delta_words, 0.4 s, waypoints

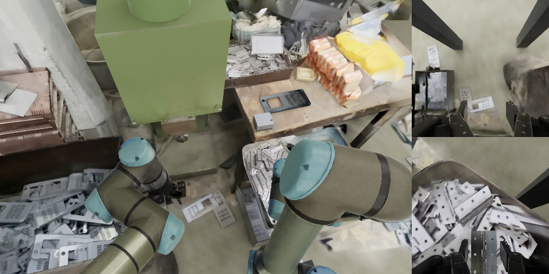R 323 1090 326, 19 97 -13, -61 2 -80, 46. L -115 833 263, 16 98 -8, -96 14 -24, 55. Camera 1358, 0 85 53, 100 0 0

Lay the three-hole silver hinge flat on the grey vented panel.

R left 1 down 3 tipaway 0 close 1 L right 0 tipaway 0
